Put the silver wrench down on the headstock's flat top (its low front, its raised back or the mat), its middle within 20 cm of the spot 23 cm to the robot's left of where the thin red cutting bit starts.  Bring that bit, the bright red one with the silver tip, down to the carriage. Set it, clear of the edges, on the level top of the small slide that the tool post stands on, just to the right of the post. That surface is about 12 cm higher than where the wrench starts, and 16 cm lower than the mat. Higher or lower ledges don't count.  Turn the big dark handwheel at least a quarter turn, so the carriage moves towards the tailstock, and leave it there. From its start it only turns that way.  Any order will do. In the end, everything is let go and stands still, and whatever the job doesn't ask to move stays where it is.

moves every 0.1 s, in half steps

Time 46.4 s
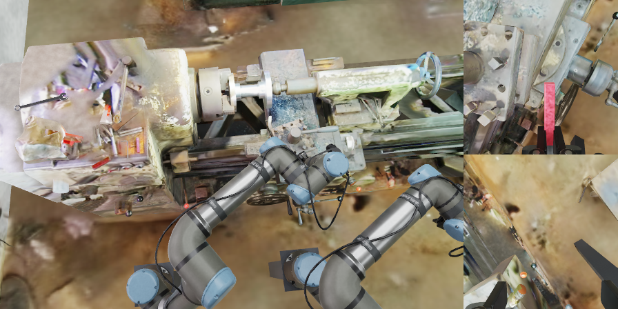C573 R677827300500600500458500409088 L572850338490597520545523414009

L660536367502550502491
L615526395502536502491
L568518433502524502491
L528508470500510500491
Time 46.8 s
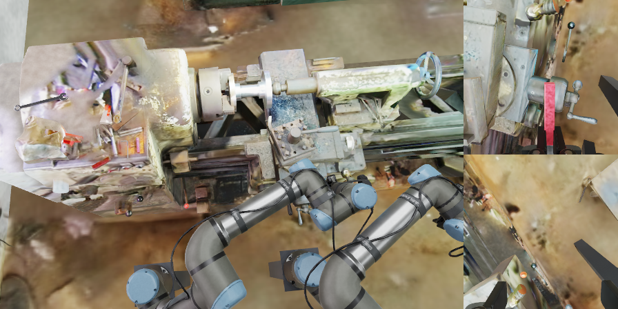C573 R677827300500600500458500409088 L592855321493597523526524406009

L507502493
hold
hold
hold
L507512525
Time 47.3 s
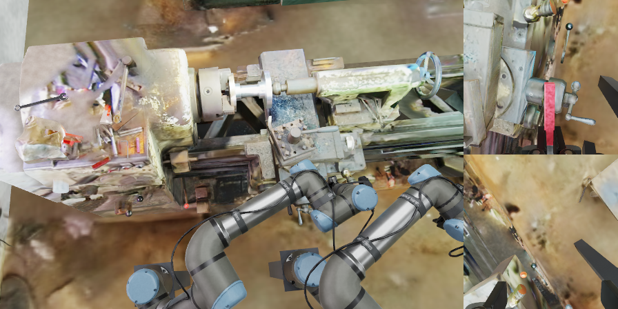C573 R677827300500600500458500409088 L592855321494597523525524406009

L523544586502496500491
L538588665504492501491
L538626723506490501491
L520646737504490503491
